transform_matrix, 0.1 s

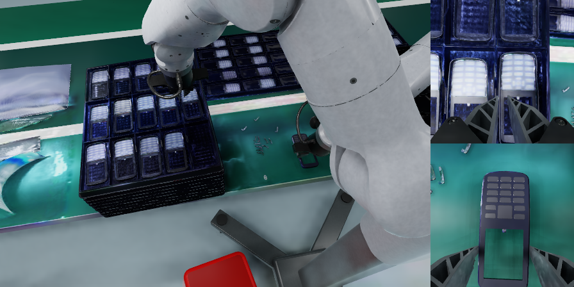R 265 97 38, 25 1 -97, 0 -100 -1, 51. L 417 441 193, 26 1 -96, 4 -100 0, 10. Camera -125 440 762, 55 -9 -83, -17 -99 -1
right matrix: 0.969 -0.002 0.249 0.265 -0.004 -1.000 0.006 0.097 0.249 -0.007 -0.969 0.038; gripper: 0.051
left matrix: 0.964 0.039 0.262 0.417 0.038 -0.999 0.006 0.441 0.262 0.005 -0.965 0.193; gripper: 0.010

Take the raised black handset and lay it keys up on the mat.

right matrix: 0.967 -0.002 0.255 0.265 -0.001 -1.000 -0.002 0.096 0.255 0.002 -0.967 0.037; gripper: 0.036
left matrix: 0.964 0.039 0.263 0.417 0.039 -0.999 0.005 0.441 0.263 0.005 -0.965 0.193; gripper: 0.009
